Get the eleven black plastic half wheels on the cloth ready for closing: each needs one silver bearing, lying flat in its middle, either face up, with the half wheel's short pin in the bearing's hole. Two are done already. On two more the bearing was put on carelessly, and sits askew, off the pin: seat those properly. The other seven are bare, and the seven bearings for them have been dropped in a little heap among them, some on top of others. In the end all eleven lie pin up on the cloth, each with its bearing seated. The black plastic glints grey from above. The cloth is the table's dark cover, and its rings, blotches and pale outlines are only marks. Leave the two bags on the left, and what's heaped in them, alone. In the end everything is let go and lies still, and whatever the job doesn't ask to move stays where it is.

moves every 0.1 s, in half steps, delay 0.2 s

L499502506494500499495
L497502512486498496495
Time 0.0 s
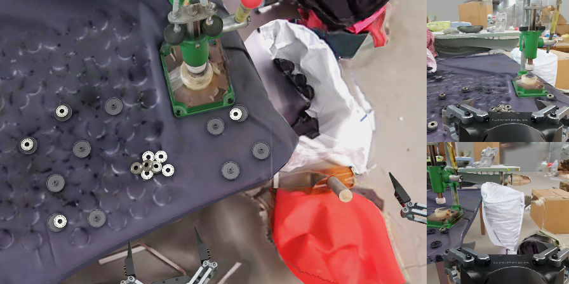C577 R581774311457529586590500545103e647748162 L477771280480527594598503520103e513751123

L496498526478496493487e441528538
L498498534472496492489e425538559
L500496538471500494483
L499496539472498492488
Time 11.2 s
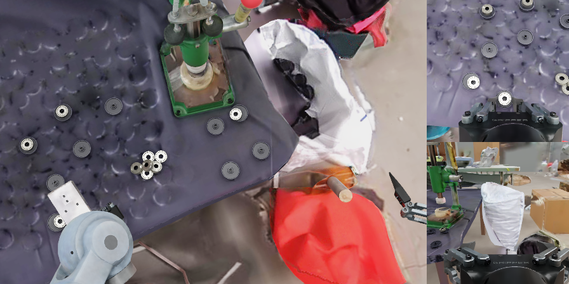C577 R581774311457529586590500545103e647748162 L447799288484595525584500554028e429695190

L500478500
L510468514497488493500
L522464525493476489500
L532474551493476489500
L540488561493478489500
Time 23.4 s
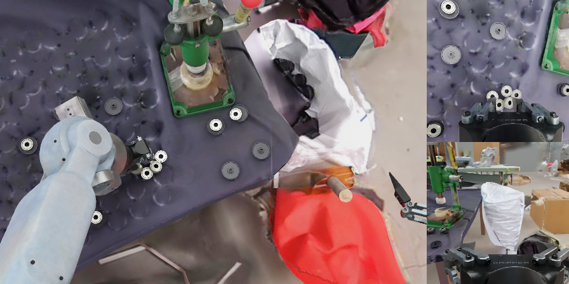C577 R581774311457529586590500545103e647748162 L467795311521597514587475542028e443673226

L476508492495502504500
L478504491497500505500e506496506
L492500497e491506492
hold
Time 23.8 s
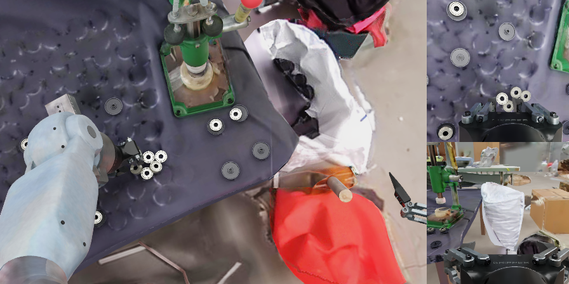C577 R581774311457529586590500545103e647748162 L463796310520597512588477541028e452661236

L501504498
L501502498
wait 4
L503508499502500501500
L506514499
L506516494
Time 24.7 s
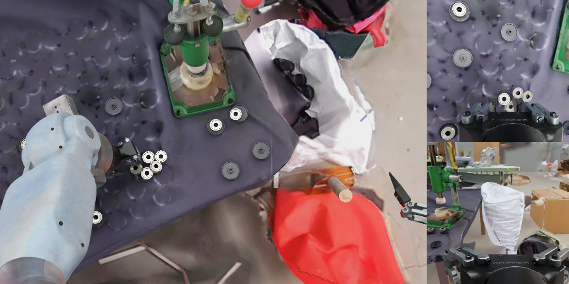C577 R581774311457529586590500545103e647748162 L463796311520597513588477541028e452662235

L505516496e483520489
L504512498e479522484
L504508500
hold
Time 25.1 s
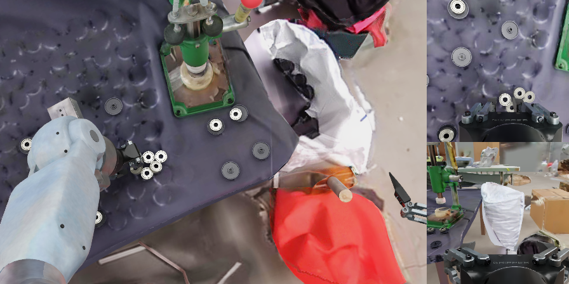C577 R581774311457529586590500545103e647748162 L464799310520597512588477541028e451664235

hold
hold
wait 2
L498500499502500501489
L500500500502500501489
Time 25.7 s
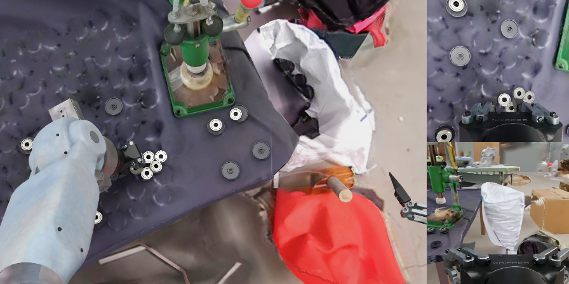C577 R581774311457529586590500545103e647748162 L464800310520597512588477541028e450665234

L501500498500500500492
hold
hold
hold
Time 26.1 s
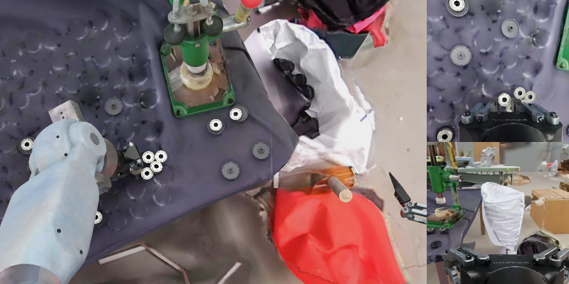C577 R581774311457529586590500545103e647748162 L464799310520597513588477541021e449664234

L499488502502500501506
L496478502
L511468502503500507500
L526466500504500512500e488478478
L558476498505502510500e488492481
L578490500506502506500
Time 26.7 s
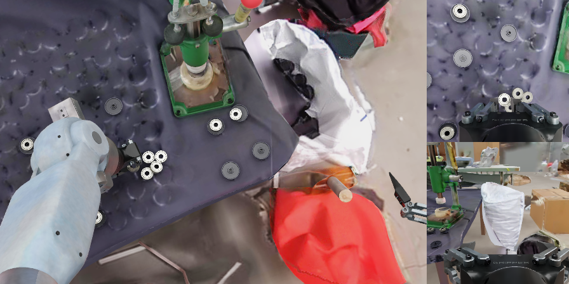C577 R581774311457529586590500545103e647748162 L464794310513598515589482541021e449661233

L580500493503502507500
L577500494505502508500e494518501
L579500495505502508500e489530498
L581502492504502505500
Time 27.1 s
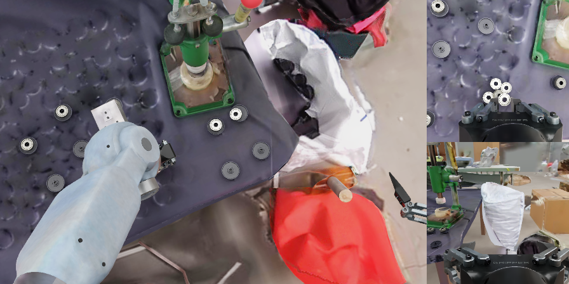C577 R581774311457529586590500545103e647748162 L477793311506598519591487540021e449661232

L581502492503502507500
L577502494502502508500e504536517
L573502494503504507500e497550512
L551504494
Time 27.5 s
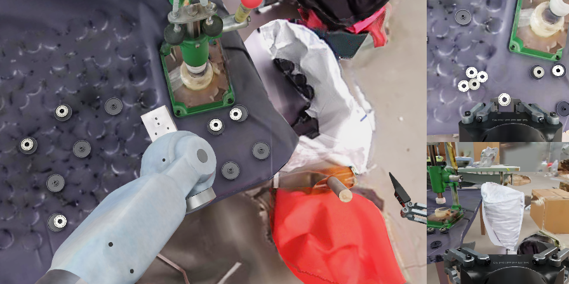C577 R581774311457529586590500545103e647748162 L493793310499598522592492540021e450666235

L539504494502500504500
L534504498503500507500e502540508
L542504493502502504500e495552504
L534506495502500501500
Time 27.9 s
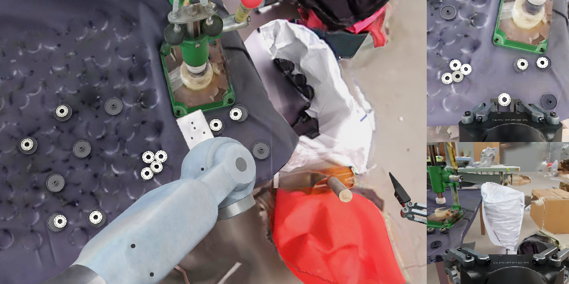C577 R581774311457529586590500545103e647748162 L501793310495597524592495539021e450672237

L524504496
L515506498502500504500e497542501
L510510499505500508500e496554500
L519518493502500504500
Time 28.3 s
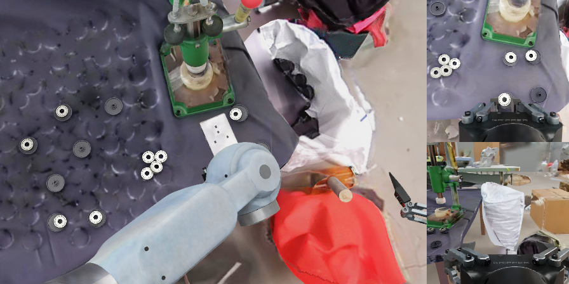C577 R581774311457529586590500545103e647748162 L503793310492596526592497539021e451677238

L517514496501500506500
L508510498
L504512498501502503500e496540495
L499510497e492538490
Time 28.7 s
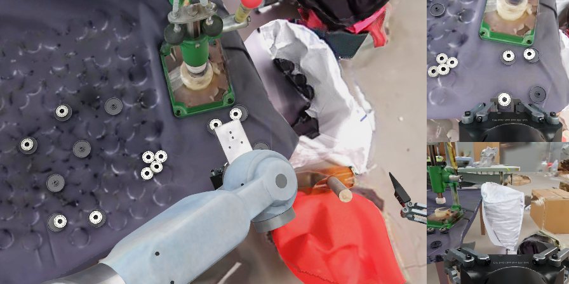C577 R581774311457529586590500545103e647748162 L506796309489596527592499539021e451684239

L506508494
hold
hold
hold
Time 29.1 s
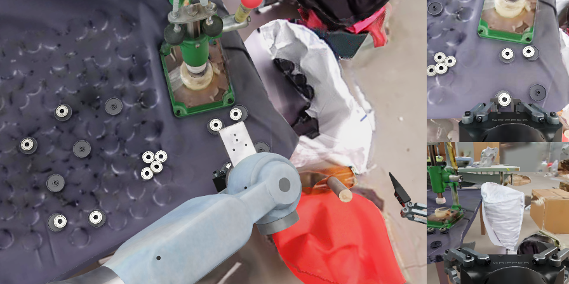C577 R581774311457529586590500545103e647748162 L506797309488595527592500539021e451688238

L497504501
L496506500
L497506501
L498504499e494524491
L500504500e495530490
L503506499
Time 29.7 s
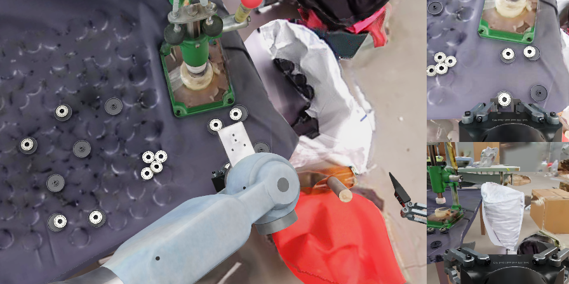C577 R581774311457529586590500545103e647748162 L506798309488595527592501538021e450689237

L502504501
L500502500
L500502500
L500502500e497520493
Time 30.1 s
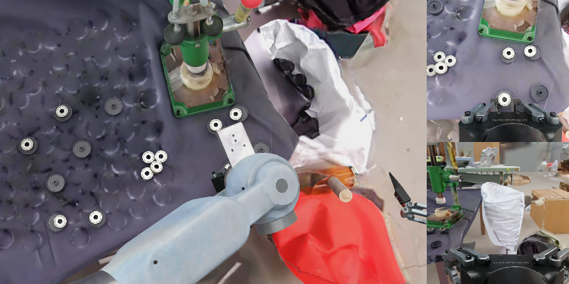C577 R581774311457529586590500545103e647748162 L506798309488596527592500539021e450692236

Le497520493
L501504498
hold
hold
L500502500500500500514
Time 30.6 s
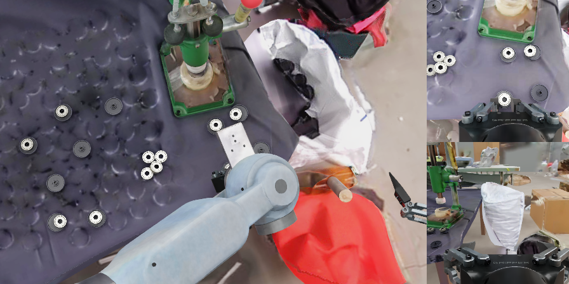C577 R581774311457529586590500545103e647748162 L506798309489596527592500539021e449694236

L500500500500500500507
hold
hold
hold
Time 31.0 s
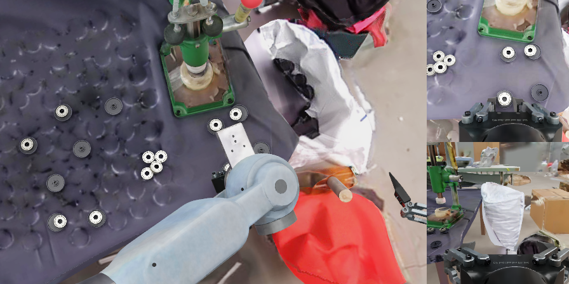C577 R581774311457529586590500545103e647748162 L506799309489596527592500539029e449694236

hold
L500490500
L498478499
L482470503494514506500
L464470505488528511500
